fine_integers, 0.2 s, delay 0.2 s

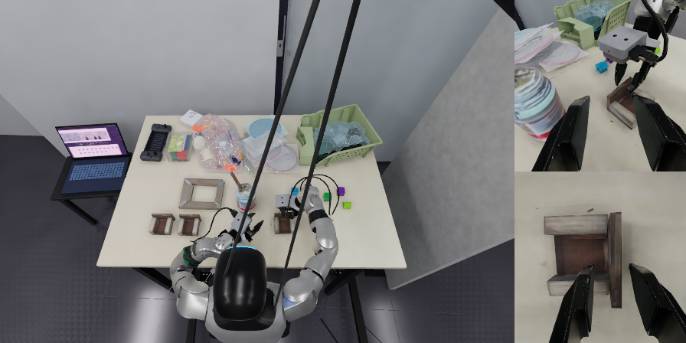R 346 -144 52, -2 40 -92, 100 3 -1, 32. L 278 -26 163, 70 -66 -29, -69 -73 0, 37. Camera -97 -40 1034, 55 1 -84, 0 -100 -1
34572,-14437,5227,-19618,-20152,-3974,3220,27759,-2575,16322,20694,-8178,15254,3680

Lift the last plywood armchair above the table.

35276,-13793,5064,-19474,-20356,-4524,2752,27762,-2580,16330,20691,-8176,15259,3808
